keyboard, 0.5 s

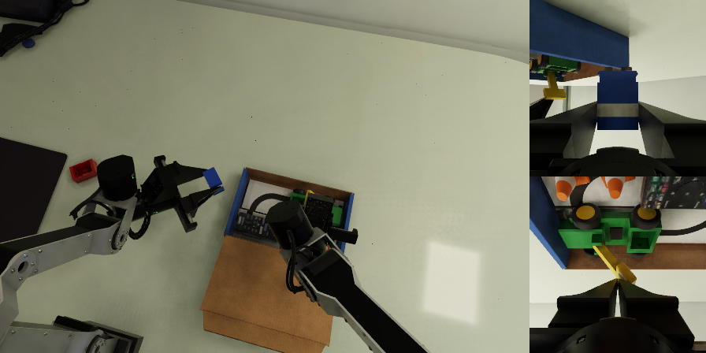R 94 669 188, 17 70 69, -97 0 24, 0. L -116 662 238, 81 39 43, -48 1 88, 38. Camera 771, -1 94 35, 100 1 0

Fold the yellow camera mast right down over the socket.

R> a21 f30 w4 L> a52 f1 w9 q14 x23
